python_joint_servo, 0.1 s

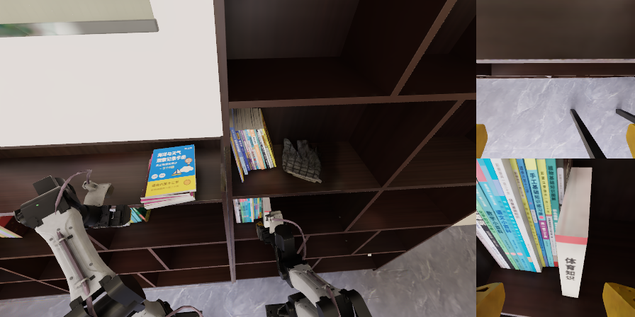R joints 11 65 11 28 3 2, 311 -168 203, 89 12 -44, 13 -99 -1, 65. L joints 40 90 109 -89 17 37, 271 385 411, 43 -2 -90, 0 -100 2, 94. Camera -65 -19 993, 70 -4 -71, -7 -100 -1
right.servo_j([0.186, 1.133, 0.184, 0.487, 0.053, 0.027])
right.gripper.move(0.065)
left.servo_j([0.702, 1.575, 1.895, -1.550, 0.302, 0.647])
left.gripper.move(0.094)

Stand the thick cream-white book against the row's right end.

right.servo_j([0.182, 1.113, 0.167, 0.465, 0.074, 0.028])
right.gripper.move(0.066)
